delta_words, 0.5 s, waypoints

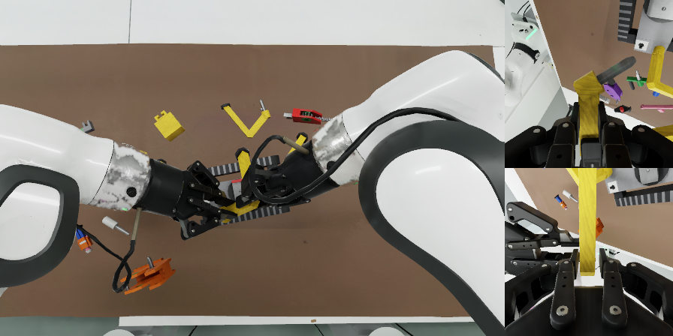R -5 457 -9, -67 65 -36, 74 63 -25, 29. L -40 471 -20, 72 64 -26, -4 41 91, 20. Camera 748, 0 99 11, 100 0 0

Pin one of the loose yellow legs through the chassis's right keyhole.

R right 2 up 3 near 2 tipleft 1 close 1 L right 0 tipaway 0 close 20
